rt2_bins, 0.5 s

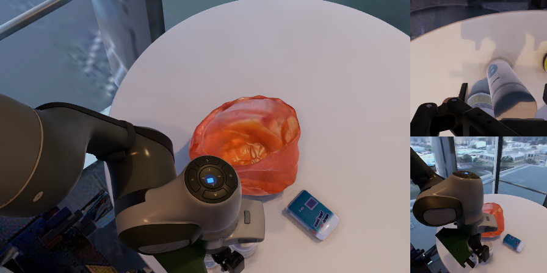R 344 -205 86, 0 1 -100, -1 100 1, 89. Camera 160 -379 995, 34 34 -87, 71 -71 0

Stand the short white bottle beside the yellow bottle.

0 163 116 161 128 128 128 1
